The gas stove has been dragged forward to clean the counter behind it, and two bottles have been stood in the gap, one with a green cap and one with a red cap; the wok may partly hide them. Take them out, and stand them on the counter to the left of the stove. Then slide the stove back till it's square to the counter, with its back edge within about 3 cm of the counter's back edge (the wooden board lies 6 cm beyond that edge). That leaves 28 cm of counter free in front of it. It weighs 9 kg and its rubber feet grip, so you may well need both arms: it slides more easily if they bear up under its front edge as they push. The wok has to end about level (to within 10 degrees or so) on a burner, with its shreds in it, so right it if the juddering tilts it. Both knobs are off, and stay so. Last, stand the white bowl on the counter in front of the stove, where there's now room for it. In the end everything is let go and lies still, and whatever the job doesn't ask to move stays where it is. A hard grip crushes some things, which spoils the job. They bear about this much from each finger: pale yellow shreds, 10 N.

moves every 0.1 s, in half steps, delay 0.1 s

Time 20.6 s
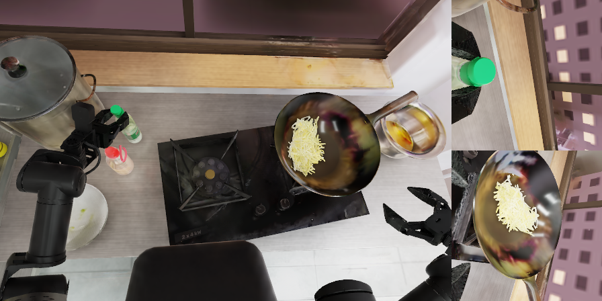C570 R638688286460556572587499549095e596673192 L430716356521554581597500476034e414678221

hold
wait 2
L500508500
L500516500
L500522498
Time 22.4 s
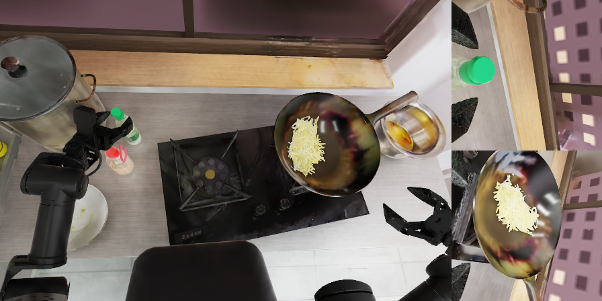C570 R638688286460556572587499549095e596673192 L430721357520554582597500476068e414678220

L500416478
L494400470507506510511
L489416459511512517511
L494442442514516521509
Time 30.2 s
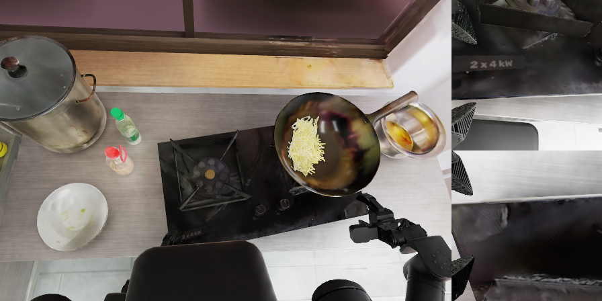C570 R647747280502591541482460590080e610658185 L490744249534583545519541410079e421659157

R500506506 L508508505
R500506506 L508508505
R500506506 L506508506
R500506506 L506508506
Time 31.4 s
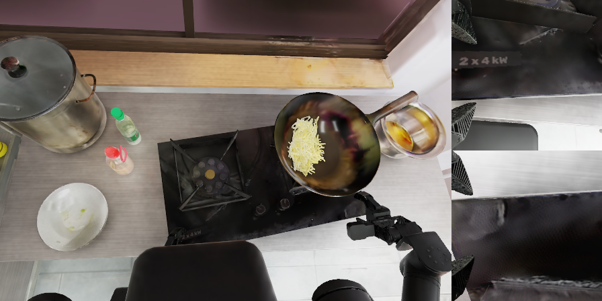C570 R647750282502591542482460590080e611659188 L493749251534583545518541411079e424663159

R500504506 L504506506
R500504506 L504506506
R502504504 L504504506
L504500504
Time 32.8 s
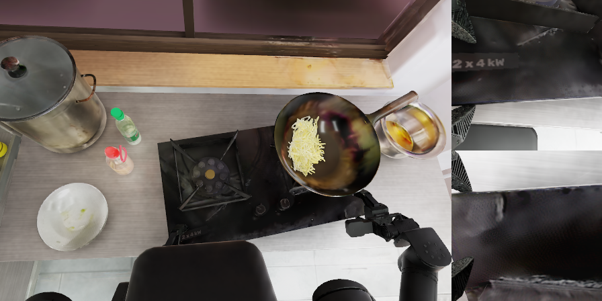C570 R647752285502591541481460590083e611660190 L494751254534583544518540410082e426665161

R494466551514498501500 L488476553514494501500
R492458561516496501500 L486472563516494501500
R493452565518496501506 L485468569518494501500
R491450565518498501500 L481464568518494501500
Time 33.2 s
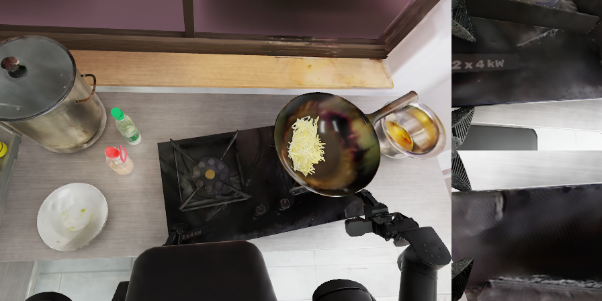C570 R647752285502591541481460590085e611660190 L494751254534583544519540410085e426666162

R489448567518498501500 L479460570518494501494
R487448571520498501500 L477458574518494501494e489512521
R485448575520496501500 L475454578520496503494e487514521
R485444577522496502500 L476452584522496502504
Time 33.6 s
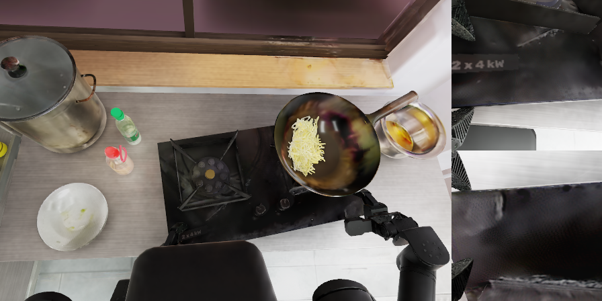C570 R646752285503591541481460590086e611661191 L494751255535583543519539410086e425666163

R486440579522496502500 L478454588522494502500
R488440581522498502500 L478452586520494501500
R486440583522498502500 L474446588522494500500
R483432597526498502500e501506520 L474446590522494502500
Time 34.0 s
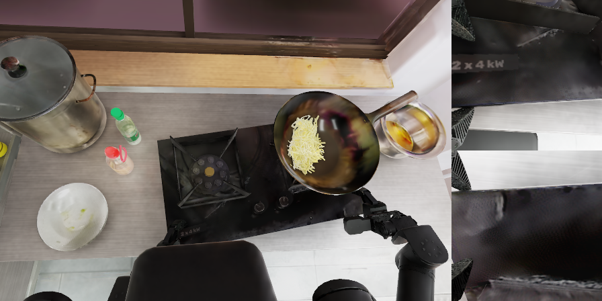C570 R646752286503591541481460590085e611661191 L492751257534583544518540410085e424667164

R487438593524498500500 L484446587522496500500
R484440585522498500500 L482448584522496500500
R484440579522496502500 L480448582522496500500
R481440574520496503500 L480450582520496501500
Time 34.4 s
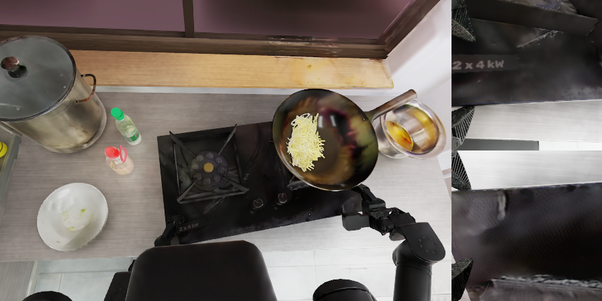C570 R646751289504591542483459590086e610662192 L491750261535583544518541410085e424668166

R483438571520496503500 L480454582520496501500
R482430587524498502500e501506514 L484456581520496501500
R482436585522498502500 L489448593524496498500e500518524
R480436584522496502500 L486452585522496498500
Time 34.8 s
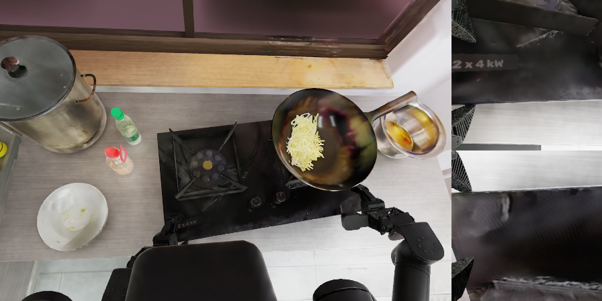C570 R645751289505591541483460590083e610663192 L490750263535583544517540410084e423669168

R475428596526496502500e501506518 L481444596524496500500e498514522
R476436588524496502500 L480452588522496500500
R470420608528496504500e501506518 L478450584522496500500
R474432588524496504500 L478450584522494500500
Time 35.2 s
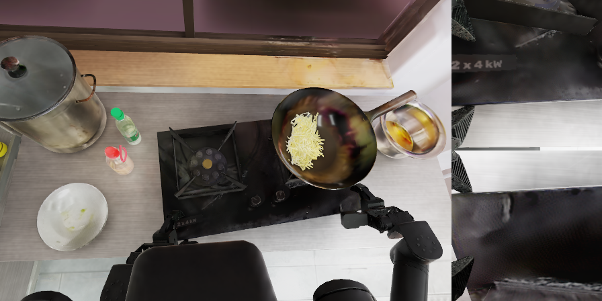C570 R646751290505591541484461591082e609663193 L490750265536583543516540410086e423670169

R472434580522494502500 L474452580522494502500
R467422595526492504500e503502512 L479452576520496501500
R468432586524494504500 L479452578520496501500
R455406622534490506500e503504518 L481454578520496503500
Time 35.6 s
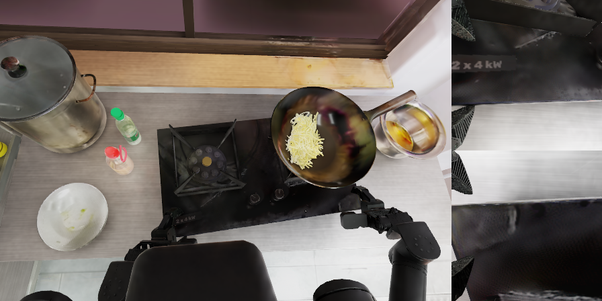C570 R646753289507592539486462592081e609664193 L489749266536583543516540410086e422671170

R470432590524494504500 L480454580522496502500
R465432597526492504500e505502518 L475458574520494503500
R468440588524494504500e505500516 L478446586522496500500e495510520
R466442589524492504500 L478452580520496501500
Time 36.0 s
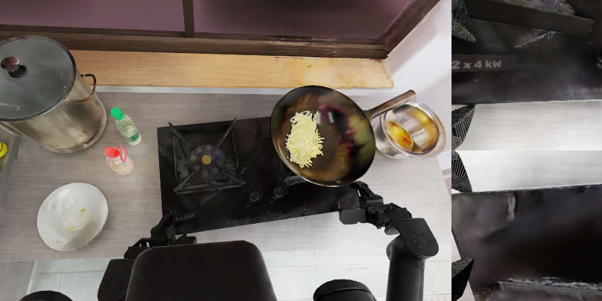C570 R645751292507591540486461591084e608664194 L489749268536583543515540410084e422671171

R466442585524492504500 L477452578520496501500
R465432597527492506500e501506518 L481456576520496501500
R468438588524494504500 L480448592522496500500e496514528
R466442587524494504500 L478454584520496501500
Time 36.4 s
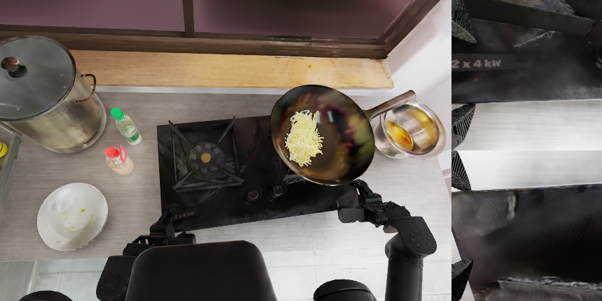C570 R644751294507591540486461591086e608665195 L488749271536583543515541410084e421672173

R468444583522494504500 L477456578520496501500
R465436601527494506500e500508522 L478448586522496500500e496512522
R468442588524496504500 L477452578520496503500
R463432601528494506500e501506518 L479452576520496501500
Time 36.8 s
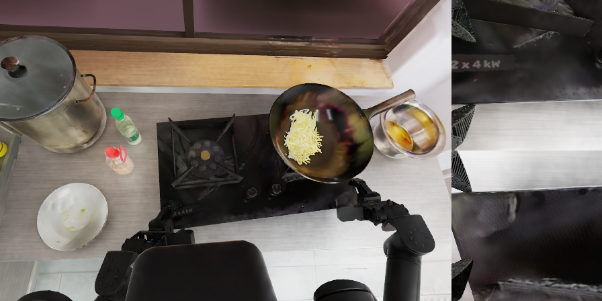C570 R644751294508592540486462591085e608665195 L487749273537583543514540410084e421673175

R466440589525496506500 L477452578520496501500
R466440583524494504500 L477452576520496501500e497510520
R466438583524494504490 L477452578520496501500
R468438583524494504493 L479456578520496503500
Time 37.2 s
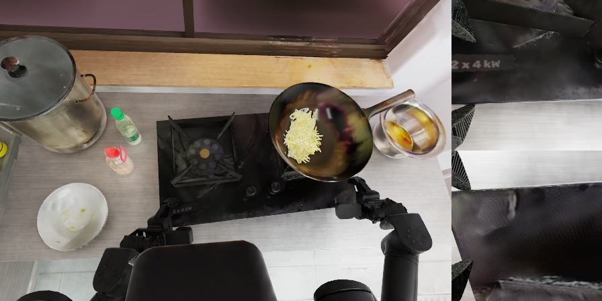C570 R643751296508591540487461591087e607666196 L486749274537582543514541410084e420673176

R470436578522494504494 L478450590522496502500e500514528
R464428589527494506495e501504512 L478454582520496501500
R466432583524494504500 L476452582520494501500
R459424601528492506500e503502516 L477452578520494503500
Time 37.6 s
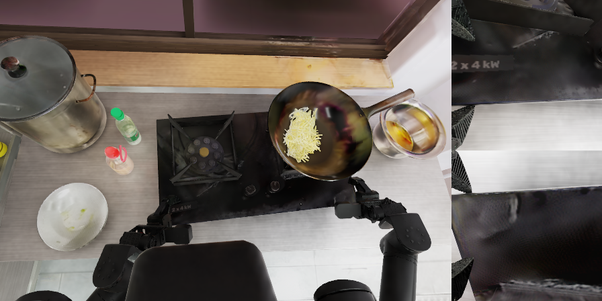C570 R643752295508592539488462592083e607666196 L486749276538583542513540409086e420674178

R466438589524494504500 L478452580520494503500
R449410628535490508500e504504524 L478446590524494502500e500512524
R458424609530492506500e504502522 L478454582522494502500
R446408636537490507500e502506528 L479452576522494500500
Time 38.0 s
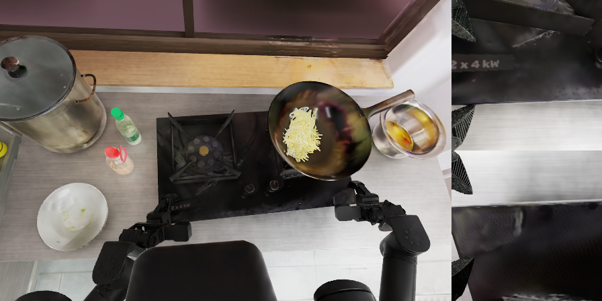C570 R643752296508591540489461591081e606667196 L485749278538583541512540409086e420675179

R463432593524492504500 L480454580520494501500
R447408632535490508500e502506526 L478446588522494500500e500510522
R464432591524492504500 L478452580522496500500
R449412626535490508500e504504526 L478442586524494502500e497508518
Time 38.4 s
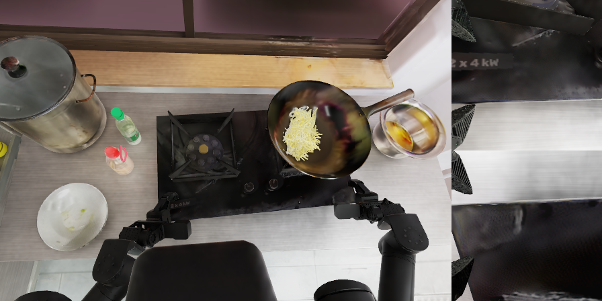C570 R643753295509592538489463592081e606667196 L485750279538583541512540409083e420675180

R465438593524494504500 L475452576520494503500
R451418628535490508500e504504528 L481454568518494501500
R464440591524494504500e505500520 L481456570518496501500
R453422622533490508500e506502526 L482452580520494501500e501510520
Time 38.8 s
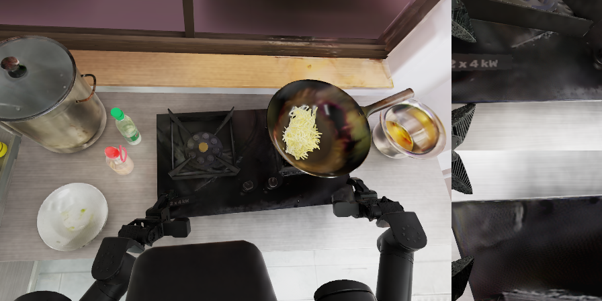C570 R643753296509592539490462592081e606668197 L484749281538582542512541410082e419675181

R463440593524490504500 L479458574518496501500
R447416632535488508500e504504532 L479458570520494503500
R463440593524492504500e506502524 L477458570520494503500
R451426622533490508500e506502528 L475452576522494502500e501506516
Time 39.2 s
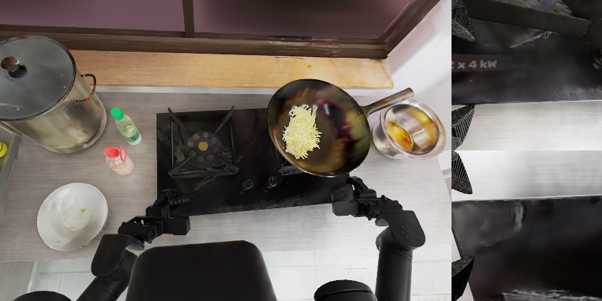C570 R643753298510592539490462592082e606668198 L484749282539582542511541409084e419676183

R465444593522492504500 L475456570518494503500
R447422630533490508500e504504534 L477460570518494503500
R454430612528492506500e504502526 L477462574518494503500
R443424634533490508500e503506536 L477460572518494503500
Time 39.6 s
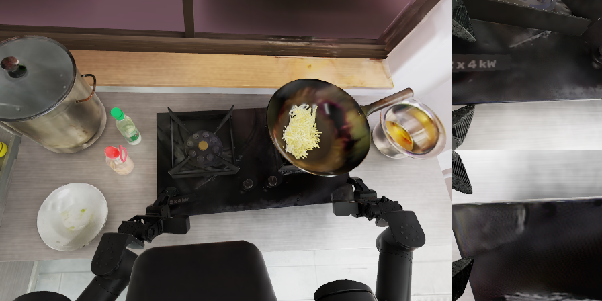C570 R643754298510592539490462592082e606668198 L485749283539582541511540409086e419676183

R459444595522492504500 L475458572518494503500
R445424626531490508500e500508534 L472450582522492502500e497506520
R450434612529490508500e502506530 L473454576520492503500
R439426629531490510500e500508534 L473454572520492503500
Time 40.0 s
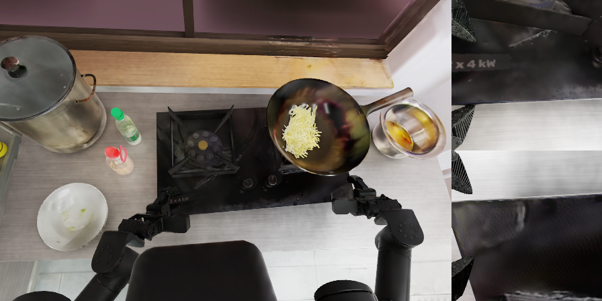C570 R642753300510591540490461592082e606668199 L484750284539583541510540409084e419677184

R457442595525492506500 L471454574520494503500
R437428635533490510500e499510538 L475458572520494503500
R444434616529490508500e498508532 L475460578520494503500
R434428639533490510500e497510540 L475458576520494503500
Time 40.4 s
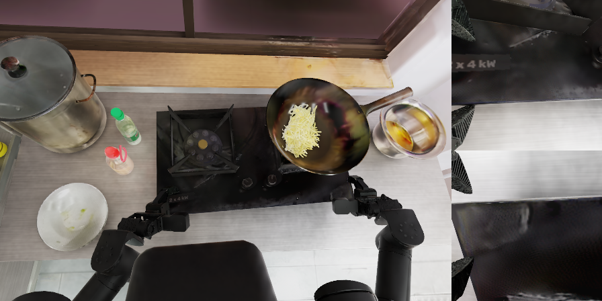C570 R644754299511592539490462592082e606668199 L484750285539582541510540409086e419677185

R451442598525492506500 L473456574518494503500
R437426627533490510507e496508532 L470448584522492502500e499506520
R451442594525492508500 L471454576520492501500
R431426631533490512500e496508534 L473454574520492501500
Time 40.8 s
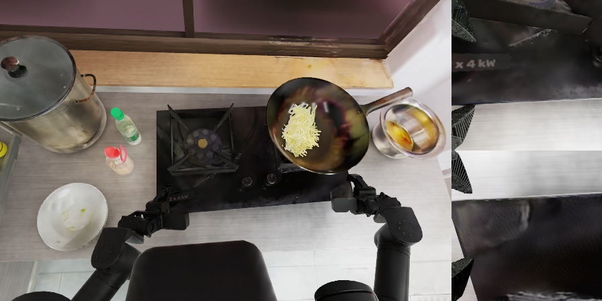C570 R643753301511591539490462592083e606668200 L484750286540583540510540409084e419677186

R447442596525492508500 L474456578520492503500
R427424634533488512500e496508534 L477458576520494503500
R445440596525492508500e500504522 L475456576520494503500
R427424630533488512514e500506530 L479456572518494503514
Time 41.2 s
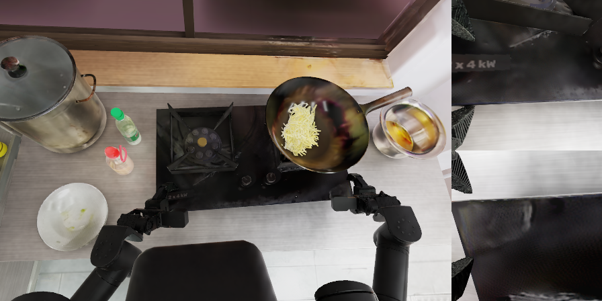C570 R643753302512591539492462592083e605669201 L483750288539582541510540409086e419678187

R446448588523490508508 L478460562516494501500
R425430624531486512505e498506528 L480458558516494501500
R451454576521492507500e501502516 L481464547514496501496
R433442601527488512500e501502520 L481460547514496501500e497502510
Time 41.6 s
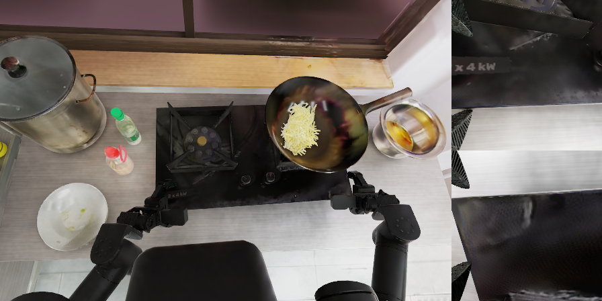C570 R643754302512592539492462592092e605669202 L483750289539582542510541410094e419678188

R456460563515492507500 L486470535510496501500
R438450589521488511500e500504522 L488476535510496501500
R462470557514492505500 L488478533508498501500
R444460584521490509500e502502522 L490482533508498501500
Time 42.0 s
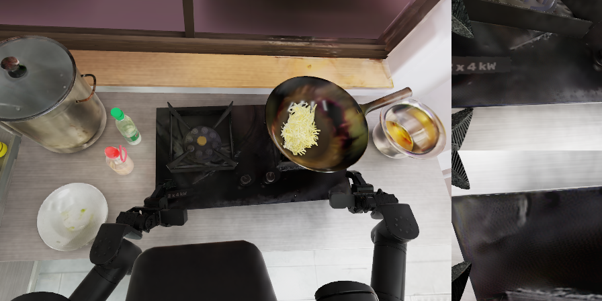C570 R642754302511592538492462592091e605669202 L482750289539582541510541409091e419678188

R462476555513494507500 L492486531508498501509
R463476549513494507500 L492486529508496501500
R467476544513494507500 L490486525506496502500
R467476540513494507495 L491486521506498502500
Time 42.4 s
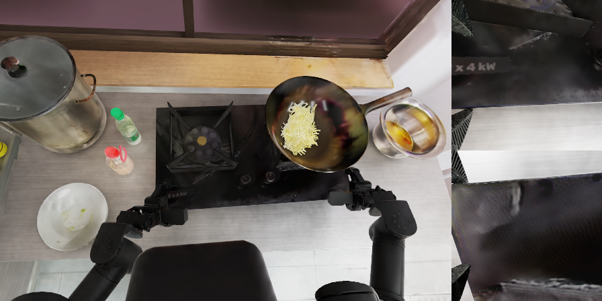C570 R641754304510592539492462592095e606669203 L482750289539583541509541409093e419678188

R467478538510494505495 L491488519
R466480534510494505505 L491490515504498502500
R468480530508494505500 L493490513
R470480528508494505500 L495494512502498500500
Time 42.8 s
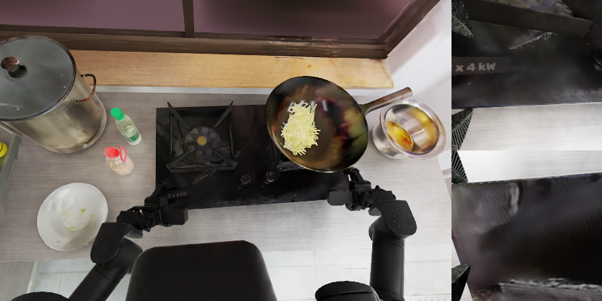C570 R640754304510592538492462592095e606669204 L482750289539583541509541409093e419678188

R472486528508496505500 L495500510
R474488526506496506500 L495500508500500500500
R474488524506496506500 L494498506
R476488524506496506500 L494498506
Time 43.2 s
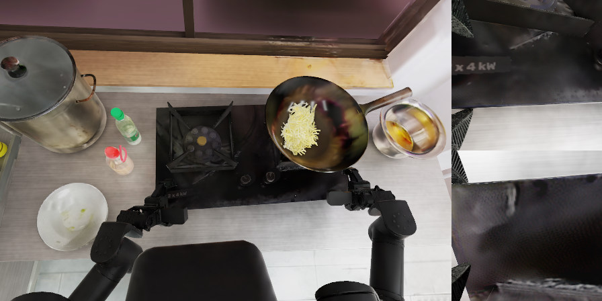C570 R639755304509592538491463592094e606669204 L482750289539583540509540409092e419678189

R478486524506496504500 L494498506
R480486524506496504500 L496496506
R482486523508496503500 L497500508
R500500500500500500500 L500500500500500500500
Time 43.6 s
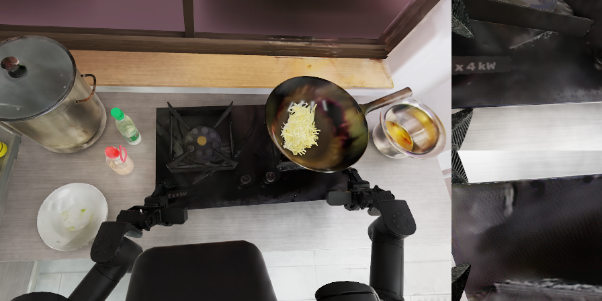C570 R639755304508592538491463592094e606669204 L482750289539583540509540409092e419678189

L500500500
hold
R498498504
R498496504
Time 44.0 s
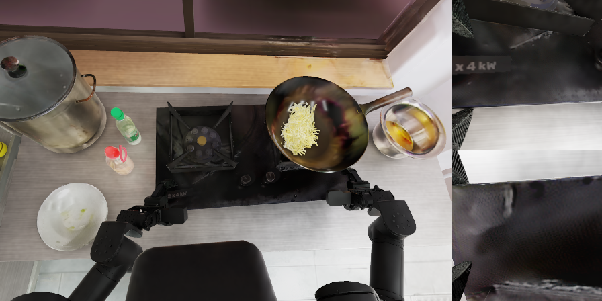C570 R639755304508592538491463593092e606669203 L482750289539583540509540409091e419678189

R498496504
R498496504
R498498504
R498498504
R498496504
R498496504
R498498504
R492490497504500502490 L500500496500500500490
R487482489506500502490 L502502494502502500490
R485480485506500504490 L501504490502502502490
R483480485506500504494 L499504490502502502494
